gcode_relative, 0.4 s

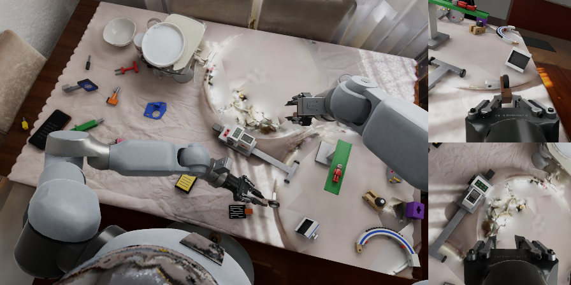R 555 -33 225, 23 39 -89, 80 44 40, 34. L 303 -96 38, 6 -86 -50, -94 -21 25, 20. Camera 100 -12 1011, 31 16 -94, 46 -89 0

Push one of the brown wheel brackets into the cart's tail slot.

T1 G91 G1 X-10.5 Y12.8 Z-5.2 A-2.8 B-6.5 C15.1 S34.2
T2 G91 G1 X-0.2 Y-0.1 Z7.8 A0.0 B0.0 C0.0 S0.0
